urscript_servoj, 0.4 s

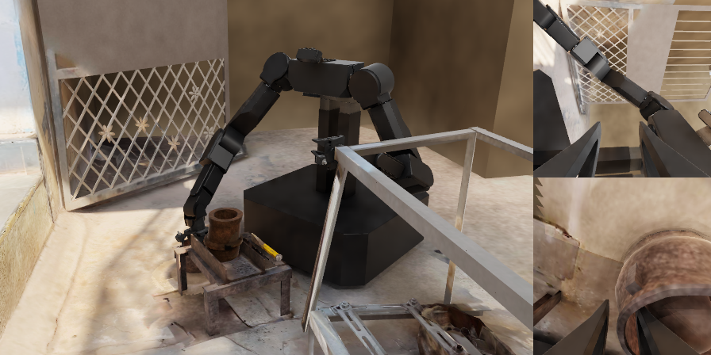R joints -31 24 58 -42 -69 -3 52, 527 -245 84, -1 22 -98, 4 -98 -22, 25. L joints -7 -27 10 127 126 30 -79, 349 142 542, -2 -100 6, 1 6 100, 37. Torso joints 303. Base. Camera 1590 1047 989, -70 -63 -34, -67 74 0
servoj([-0.5433, 0.4173, 1.0109, -0.7265, -1.1979, -0.0444, 0.8995]) # right
rq_move(191) # right
servoj([-0.1191, -0.4668, 0.1659, 2.2124, 2.1993, 0.5160, -1.3771]) # left
rq_move(161) # left
set_torso([0.303])
set_base([0.000, 0.000, 0.0000])

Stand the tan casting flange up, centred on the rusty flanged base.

servoj([-0.5433, 0.4209, 1.0073, -0.7336, -1.1979, -0.0755, 0.9216]) # right
rq_move(188) # right
rq_move(158) # left
set_base([0.000, 0.000, -0.0004])
